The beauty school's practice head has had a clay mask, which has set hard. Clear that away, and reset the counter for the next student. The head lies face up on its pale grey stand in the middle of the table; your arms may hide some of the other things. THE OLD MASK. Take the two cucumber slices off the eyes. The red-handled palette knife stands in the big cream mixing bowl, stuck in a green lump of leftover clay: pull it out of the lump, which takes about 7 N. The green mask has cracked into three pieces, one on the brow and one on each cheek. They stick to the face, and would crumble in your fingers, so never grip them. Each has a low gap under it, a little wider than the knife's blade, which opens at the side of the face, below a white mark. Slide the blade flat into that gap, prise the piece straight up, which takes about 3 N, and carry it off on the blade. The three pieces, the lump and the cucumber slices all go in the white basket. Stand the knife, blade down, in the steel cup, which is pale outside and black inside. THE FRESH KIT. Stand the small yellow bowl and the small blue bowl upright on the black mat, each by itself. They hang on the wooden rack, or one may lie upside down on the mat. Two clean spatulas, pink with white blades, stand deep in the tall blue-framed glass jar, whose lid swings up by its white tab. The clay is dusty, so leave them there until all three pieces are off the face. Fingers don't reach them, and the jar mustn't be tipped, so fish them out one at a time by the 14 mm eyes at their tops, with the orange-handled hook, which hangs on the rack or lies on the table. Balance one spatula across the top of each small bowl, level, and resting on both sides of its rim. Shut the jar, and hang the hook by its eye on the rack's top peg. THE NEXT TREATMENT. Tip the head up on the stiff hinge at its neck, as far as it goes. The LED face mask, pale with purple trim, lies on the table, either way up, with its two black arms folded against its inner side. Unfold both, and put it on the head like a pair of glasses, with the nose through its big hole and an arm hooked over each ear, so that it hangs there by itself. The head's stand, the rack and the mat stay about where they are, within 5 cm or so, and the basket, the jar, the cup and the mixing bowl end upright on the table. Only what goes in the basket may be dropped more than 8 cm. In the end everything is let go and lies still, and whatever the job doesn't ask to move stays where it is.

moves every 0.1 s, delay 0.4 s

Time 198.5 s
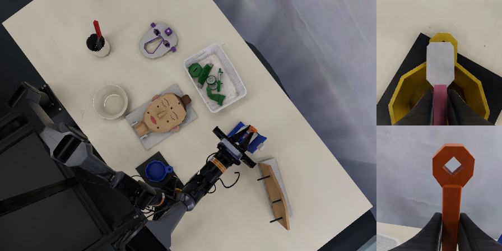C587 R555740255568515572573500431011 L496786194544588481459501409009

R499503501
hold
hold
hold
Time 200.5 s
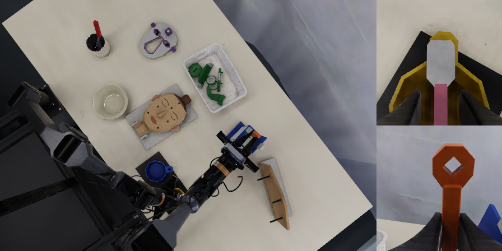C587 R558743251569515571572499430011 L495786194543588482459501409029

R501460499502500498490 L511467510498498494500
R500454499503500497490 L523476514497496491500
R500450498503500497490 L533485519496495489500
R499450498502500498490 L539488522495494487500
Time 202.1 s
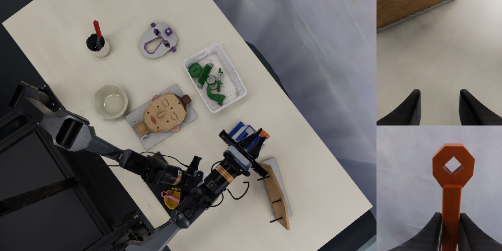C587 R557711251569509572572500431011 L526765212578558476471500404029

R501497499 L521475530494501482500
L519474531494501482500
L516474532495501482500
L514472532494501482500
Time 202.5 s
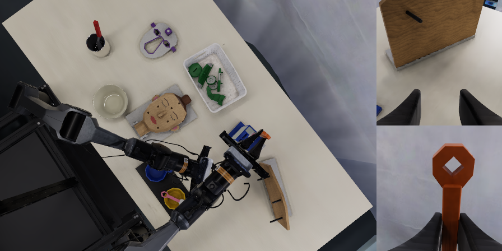C587 R557709251569508572572500431011 L534757220587541472471497404029

R499486500500500499490 L510472532494502482500
R498472499501500498490 L507471533494503481500
R494464495503498497490 L502472533494505481500
R490462491505495497490 L498471533493506480500
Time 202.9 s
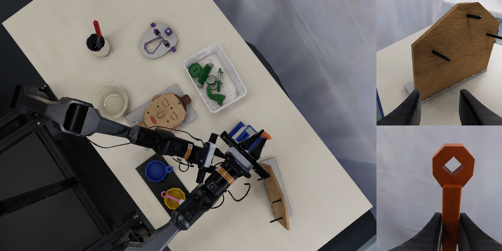C587 R557709251569508572572500431011 L540749230593522470470497405029

R486474485506490496490 L494474530493507482500
R483484483506487496490 L491479525494508484500
R482492484506486496490 L490484521495507488500
R485499492504489498490 L493491513496505492500
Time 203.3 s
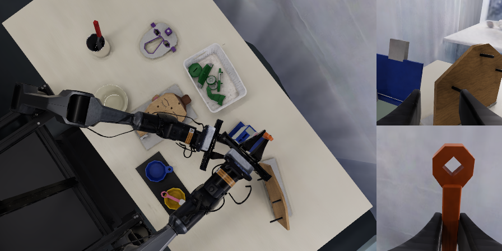C587 R556698249568504573573500432011 L542739240594500465465498406029

R487500494504491499490 L494495509497503495500
R488500494504492499490 L495497506498502497500
R489500492504492499490 L496499506498502498500
R490500493503493499490 L497499507
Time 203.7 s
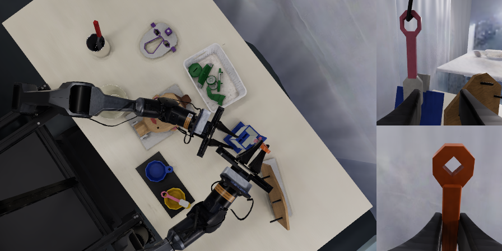C587 R553693244560496580580500440011 L540732247590484459459499409029

R491501494503493499490 L497498508498501498500
R491501495502494499490 L497499508
R491501495502494500490 L497498507499501498500
R492502496502495500490 L497498506
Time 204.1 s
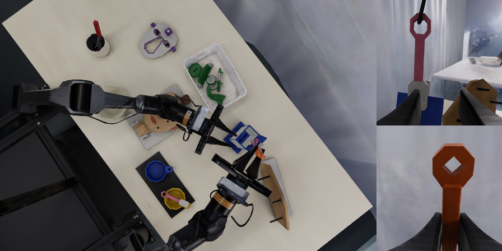C587 R550691241554492584584500446011 L539731248588481457456499410029

R494503498502496500490 L498499506
R496504499501497501490 L498499505
R497504500 L499499504
R499505501 L499499504
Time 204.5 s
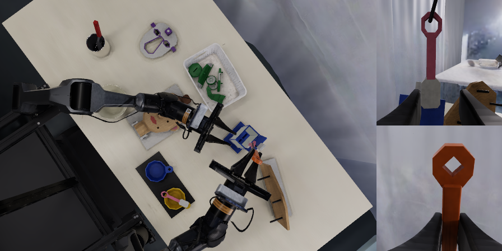C587 R548690239548489587587499452011 L538731249587479456455499411029

R499504501 L499499504
R499504501 L499499504
R499504501 L499499503
R500503500 L499498501
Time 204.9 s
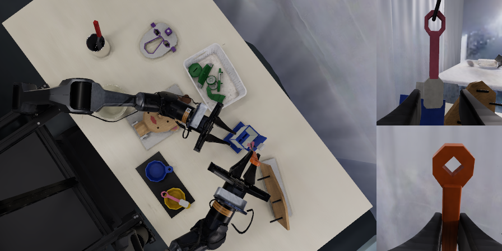C587 R547690239547488588588499453011 L538731249587479456455499411029

R500502500 L500498500
L500498500
L500497500
L500497500
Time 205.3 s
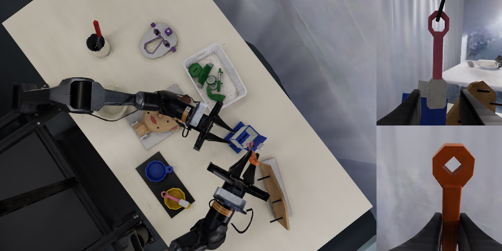C587 R547691239546488588589500454011 L538731250587479456455499411029

L500498500
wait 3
L509494495
L517490492
L519491490
L519498490501500501500
L517505488
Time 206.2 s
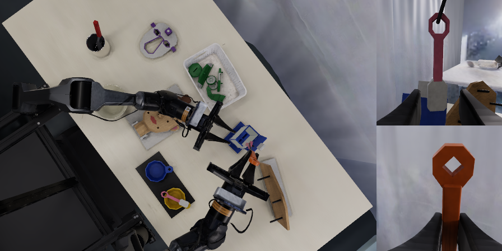C587 R547691239546488588589500454011 L538730250587478456455499411029

L515507488
L512507490501500503500
L508507492
L508507493
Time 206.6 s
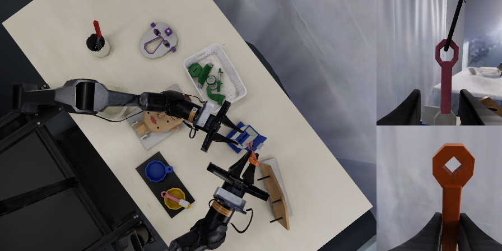C587 R547691239546488588589500454011 L544724249587475457455499411029

L509507493
L509507492
L509507491
L507507492
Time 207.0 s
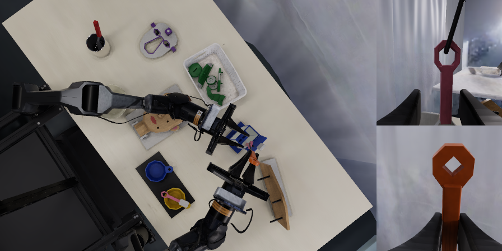C587 R547691239546488588589500454011 L547724247587475457455499411029

L505508494
L503509496
L503509496
L503509496
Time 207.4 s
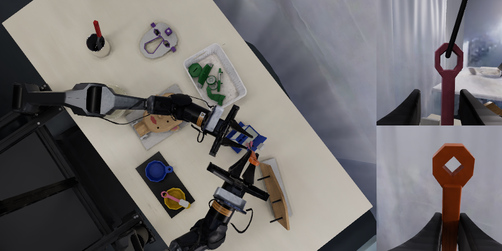C587 R547691239546488588589500454011 L549723246587475457455499411029

L502508497
L501507497
L501505498
L501504499
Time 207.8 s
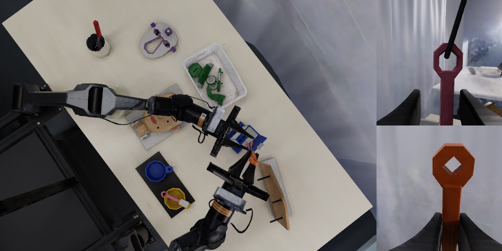C587 R547691239546488588589500454011 L550724246587476457455499411029

L501503500
L500500500
L500497500
L499497500
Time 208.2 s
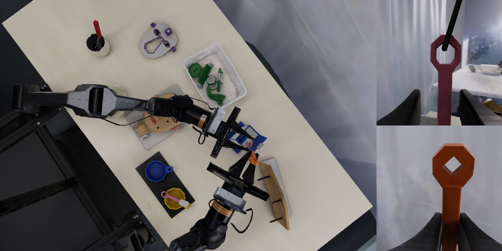C587 R547691239546488588589500454011 L550726245587477457455499411029

L499497500
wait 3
L499499499500500499471
L499499499500500499471
L499499498500500500486
L499500499499500500491
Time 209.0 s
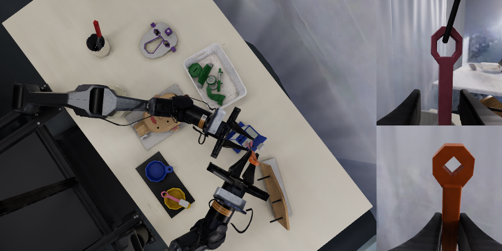C587 R547691239546488588589500454011 L550726245587478457455499410029

L499499499500500500491
L499498500500500500491
R498501501
R496503503
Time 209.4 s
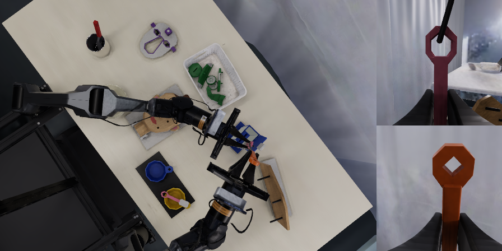C587 R547691239546488588589500454011 L550726244587478456455499411009

R491505505
R488505506
R487494506
R489482505
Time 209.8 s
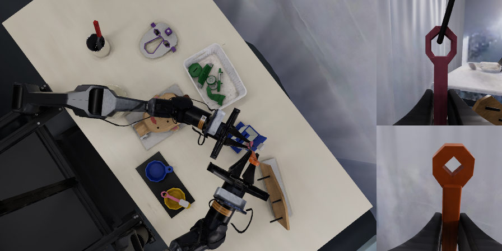C587 R547691239546488588589501454011 L550726244587478457455499411009

R492470503
R493461502
R494471501 L495500503
R496483500 L489501506
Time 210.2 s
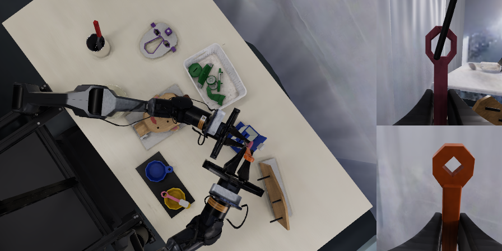C587 R543692241545488588589502454011 L550726244587478457455499411009

R498494500 L484499515500495499491
R499496500 L483495525501490499491
R498496500 L492492533502483500491
R498495500 L501490536503478501491
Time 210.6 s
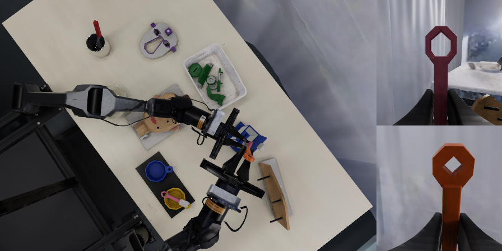C587 R542683242546487588589502454011 L548726244587479456455499411009

R498496500 L505496535505476505491
R499496500 L506505532506477510491
R500502498500502500490 L501515522506481516491
R502509495499503501490 L497522516506484519491
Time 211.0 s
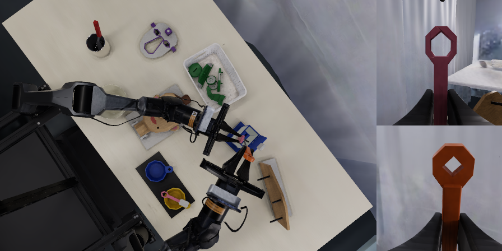C587 R542683242546488588589501454011 L544724252593479469468501405009

R506521489498506502490 L491526502506491521491
R510532484497509504490 L487527490505497521491
R513538480497511505490 L484526477503503520491
R515540478497512505490 L481525469502507519491
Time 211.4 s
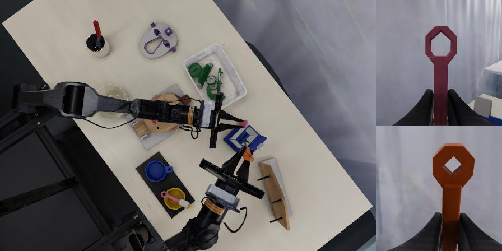C587 R542682242547488588588500453011 L545726261599494491491505401009

R515539477497512505490 L478524467502509518491
R514538477497512504490 L476524468502509518491
R513538477497512504490 L474523469502509518491
R513538477497512504490 L472522470503509518491
